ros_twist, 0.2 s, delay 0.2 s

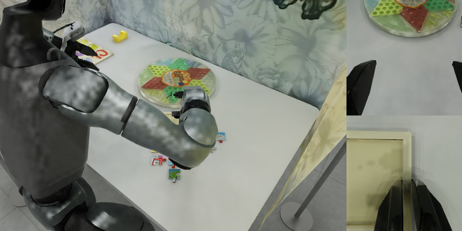R 299 -143 15, 42 34 -84, 63 -78 0, 8. L 233 187 127, 65 -48 -58, -59 -81 1, 81. Camera -156 -451 579, 55 46 -70, 64 -77 0

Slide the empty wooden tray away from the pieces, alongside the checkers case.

right_twist: {linear: {x: 0.031, y: -0.068, z: 0.008}, angular: {x: 0.00, y: -0.01, z: -0.37}}
right_gripper: {position: 0.000}
left_twist: {linear: {x: 0.000, y: 0.000, z: 0.000}, angular: {x: 0.00, y: 0.00, z: 0.00}}
left_gripper: {position: 0.082}
